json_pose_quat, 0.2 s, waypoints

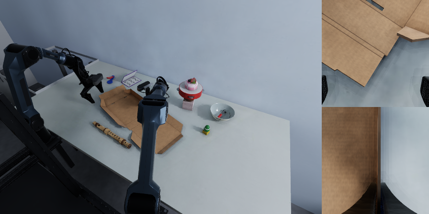R 472 26 22, 15 55 -82, 96 -26 0, 2. L 352 308 45, 11 -31 -94, -96 -29 -1, 99. Camera -109 -429 657, 63 39 -67, 52 -85 0
{"right": {"position": [0.472, 0.026, 0.022], "rotation": [0.179, -0.759, -0.580, -0.237], "gripper": 0.002}, "left": {"position": [0.352, 0.308, 0.045], "rotation": [0.095, 0.792, -0.587, 0.139], "gripper": 0.099}}

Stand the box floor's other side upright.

{"right": {"position": [0.472, 0.027, 0.022], "gripper": 0.000}, "left": {"position": [0.348, 0.306, 0.028], "rotation": [0.087, 0.795, -0.583, 0.144], "gripper": 0.100}}
